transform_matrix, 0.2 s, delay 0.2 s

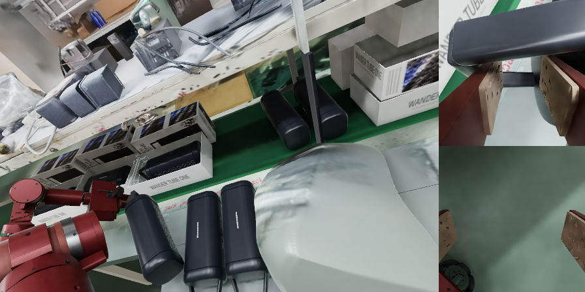R 448 -409 -231, 36 0 -93, 2 -100 0, 74. L 261 690 150, 50 -24 -84, -36 -93 5, 24. Base. Head 46 56. Camera 341 46 628, 32 68 -66, 59 -69 -42
right matrix: 0.932 0.015 0.361 0.448 0.014 -1.000 0.005 -0.409 0.361 0.001 -0.932 -0.231; gripper: 0.074
left matrix: 0.793 -0.355 0.495 0.261 -0.270 -0.933 -0.238 0.690 0.546 0.055 -0.836 0.150; gripper: 0.024
base: 0.000 0.000 0.000
head: 0.803 0.980

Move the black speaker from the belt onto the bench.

right matrix: 0.932 0.016 0.362 0.448 0.015 -1.000 0.004 -0.409 0.362 0.002 -0.932 -0.231
left matrix: 0.792 -0.361 0.492 0.228 -0.292 -0.932 -0.213 0.680 0.536 0.025 -0.844 0.117; gripper: 0.064
base: 0.000 0.000 0.001
head: 0.802 0.978
